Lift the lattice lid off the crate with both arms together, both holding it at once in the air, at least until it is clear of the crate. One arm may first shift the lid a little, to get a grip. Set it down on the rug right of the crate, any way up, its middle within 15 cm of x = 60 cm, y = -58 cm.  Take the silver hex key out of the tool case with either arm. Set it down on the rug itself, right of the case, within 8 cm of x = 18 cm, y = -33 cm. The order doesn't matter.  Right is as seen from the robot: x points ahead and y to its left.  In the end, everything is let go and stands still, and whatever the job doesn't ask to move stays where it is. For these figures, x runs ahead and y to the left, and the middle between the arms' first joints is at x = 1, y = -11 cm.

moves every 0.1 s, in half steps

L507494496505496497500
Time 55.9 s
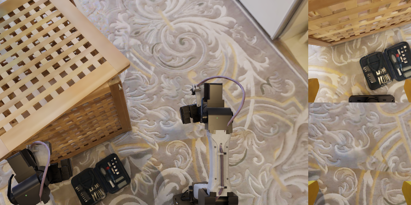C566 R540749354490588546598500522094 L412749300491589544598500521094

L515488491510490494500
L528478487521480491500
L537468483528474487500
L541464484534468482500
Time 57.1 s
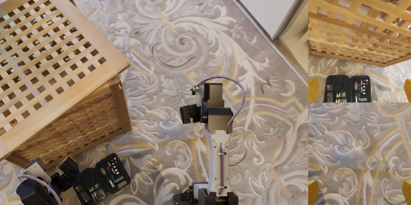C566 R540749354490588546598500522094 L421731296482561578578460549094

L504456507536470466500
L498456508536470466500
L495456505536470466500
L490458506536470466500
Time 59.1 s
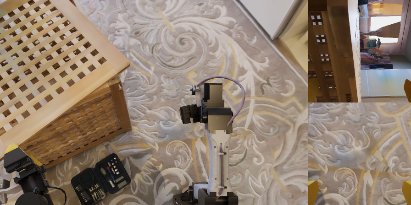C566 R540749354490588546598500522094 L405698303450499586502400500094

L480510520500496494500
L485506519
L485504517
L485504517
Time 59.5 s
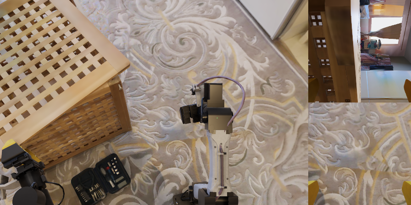C566 R540749354490588546598500522094 L403699305449500586501400501094

L489506512
L492506506
L493506502
L495504503
L495504503
L495504503
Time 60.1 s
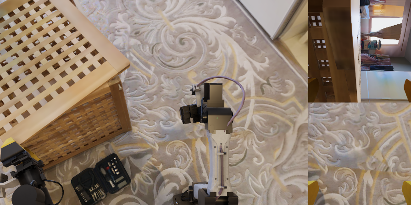C566 R540749354490588546598500522094 L402699306449500586500400501094

L495504503
L497504503
L498502501
hold
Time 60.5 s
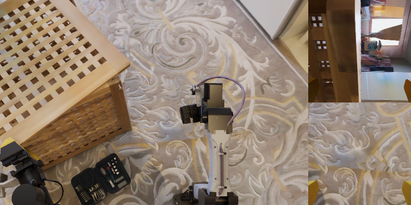C566 R540749354490588546598500522094 L402699307448501586500400501094

hold
hold
L495506511500502500473
L493512521500502500473
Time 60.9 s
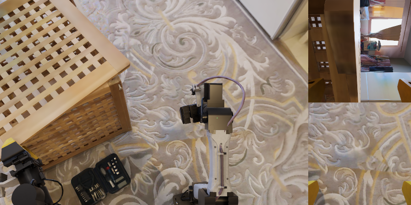C566 R540749354490588546598500522094 L401699307448500586500400500074

L488518530500502500471
L486518531499502498483
L485512525499500498486
L489506520500500500493
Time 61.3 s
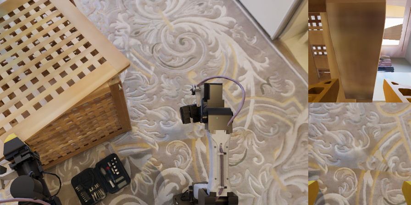C566 R540749354490588546598500522094 L399702312449501586500400500047

L495502513500500500495
L496502507
L499500504500500500460
L500498500502500500460
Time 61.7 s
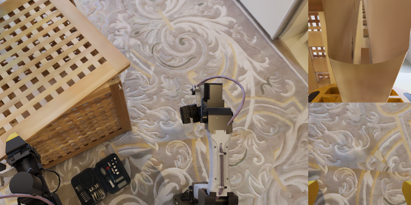C566 R540749354490588546598500522094 L398702314449501586499400501017

L500498498502500500482
L500500498500500500486
L500500498500500500486
L500500498500500500486
L504500493
L508498485
L514498477
L520500470
L527500457
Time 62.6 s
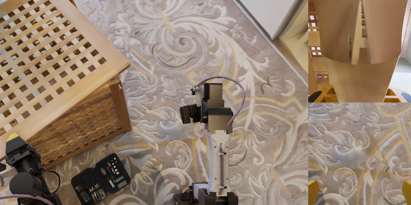C566 R540749354490588546598500522094 L398702313449501586499400500016

L534496449
L531498452
L500500500
L500500500
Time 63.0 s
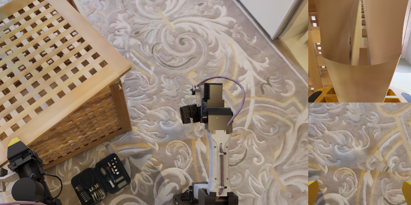C566 R540749354490588546598500522094 L400702311448501586499400500016

L494504509
L497500505
L497494503
L499486504
L506484493
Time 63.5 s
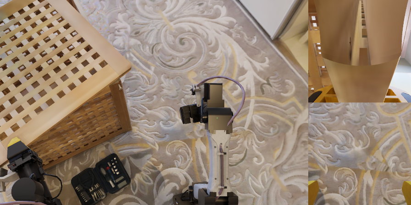C566 R540749354490588546598500522094 L400702311449501586499400500016

L511482482
L518482470
L524480463
L523482465
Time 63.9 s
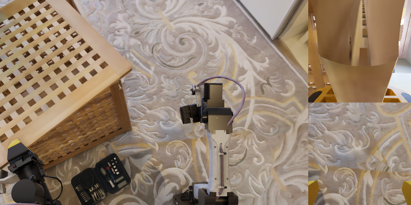C566 R540749354490588546598500522094 L401702309448502586499400501016

L521486468
L521486468
L520484470
L522484472
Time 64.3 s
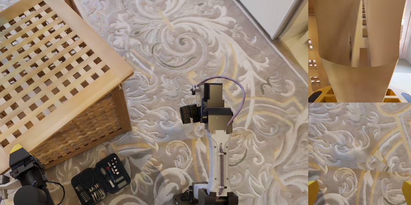C566 R540749354490588546598500522094 L402702306448502586499400501016

L522488472
L522492472
L519494476
L515494483
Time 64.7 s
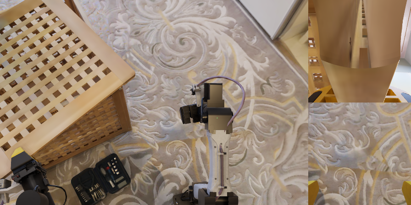C566 R540749354490588546598500522094 L404702303448501585499400501016

L511494488
L511494490
L511494490
L511494490
L511494490
L508494492
L508494494
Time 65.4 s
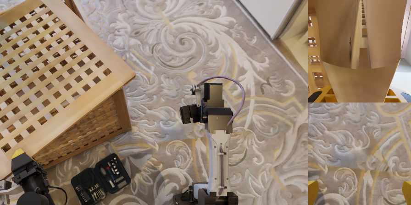C566 R540749354490588546598500522094 L404702302448501585499400501016

L507494496
L507494496
L507494496
R480494497502502507500 L507494498
R460488496505504512500 L504494499500500500490
R437480490507506520500 L504494499
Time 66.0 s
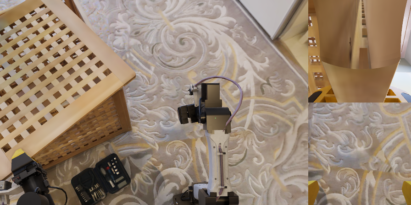C566 R537749353487588546597502523094 L404702302448501585499400501016

R423472486510512527500 L500494498
R426468481511514530500 L500494500
R425466477510516534500 L500496500
R424466476509518537500 L498496501
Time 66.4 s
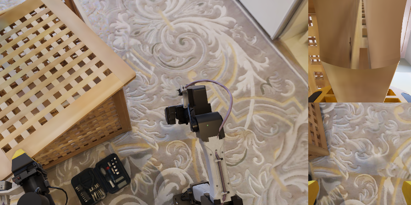C566 R524744352477583551597513522094 L405702302448501585499400501016

R424466476507518539500 L498496501
R426466473504518540500 L498496501
R429464471504518540500 L497496503
R437466471503518538500 L497498503
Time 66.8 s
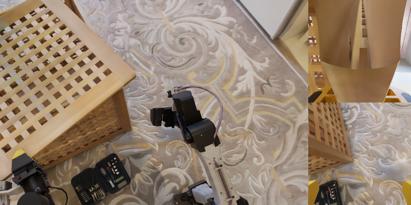C566 R510739348464575555593530520094 L405702302448501585499400501016

R439464472501518537500 L495498503
R439460472500518539500 L495498505
R448464476501518535500 L495498505
R451462473501518537500 L497498505
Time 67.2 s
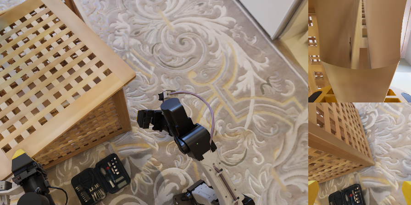C566 R498733344453566558587546519094 L405702302448501585499400501016

R449460473500518541500 L497498505
R461464476499516535500 L497498505
R461462476497516536500 L497498505
R455458474498516541500 L497498505
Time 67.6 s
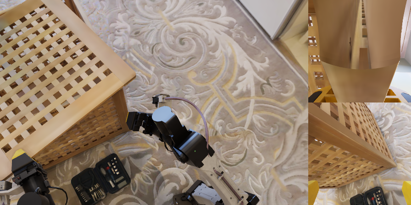C566 R488727339443556560577561517094 L405702302448501585499400501016

R462464478497514534500 L497498505
R465464475495516536500 L497500505
R459458475496516540500 L497500505
R468464479495514536500 L497500505
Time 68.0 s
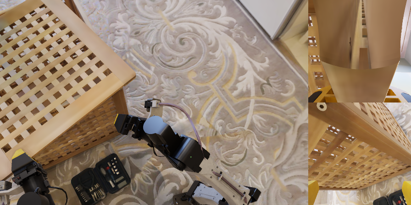C566 R478720334434544561565574516094 L404702302448501585499400501016

R470464480493516535500 L497500505
R463458476494516540500
R470466480493512533500
R469472484491514535500
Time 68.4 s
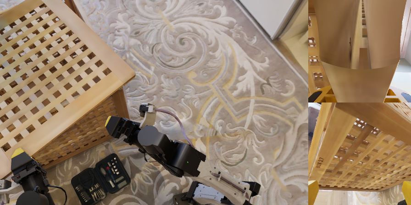C566 R471713329429532562550585514094 L404702303448501586499400501016

R459466481490514539500
R465476485490512530500
R462482486488514530500
R453472484489516536500
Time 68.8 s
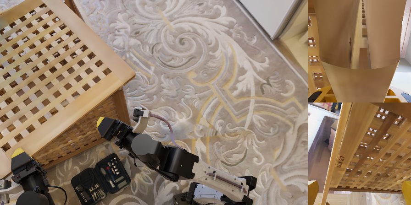C566 R463707325425520563533594510094 L404702303448501586499400501016

R462480486491512529500
R460486488489514528500
R454478488487514534500
R458484487489512528500
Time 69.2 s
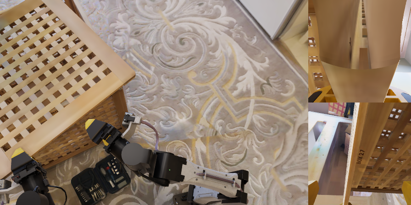C566 R454702321424509565517598506094 L404702303448501586499400501016

R459494498488512522500
R464486505490512522500
R464482505492510523500
R470478503493508521500
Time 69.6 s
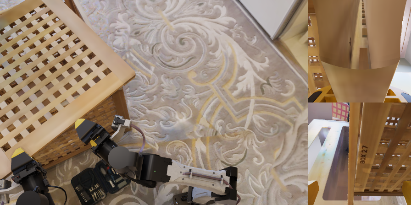C566 R446703322426506568509600502094 L404702303448501586499400501016

R484478500494506517500
R492478506497504514500
R494478509497504512500
R493480513498502508500
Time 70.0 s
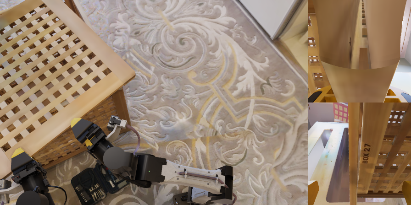C566 R443702322427504568506600500094 L404702303448501586499400501016

R490482514498502508500
R490484514498502508500
R490484516498500508500
R493484513498500508500
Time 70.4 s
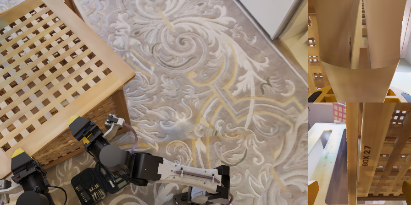C566 R441703324428505569506600500094 L404702303448501586499400501016

R496482509498500508500
R499480504500500508500
R501480504500500508500
R501482504500500508500
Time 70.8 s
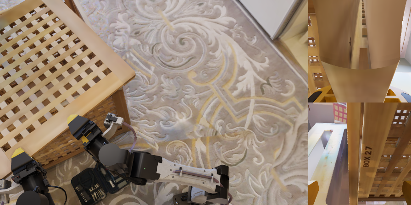C566 R441702324428504569505600500094 L404702303448501586499400501016

R501484504499500506500
R501488502
R500492500
hold
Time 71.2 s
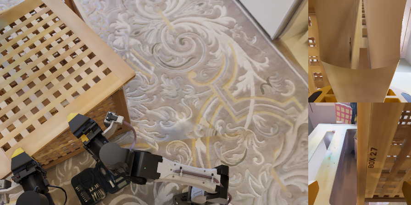C566 R441700325428502569503600500094 L404702303448501586499400501016

hold
hold
hold
R489504510500500500473
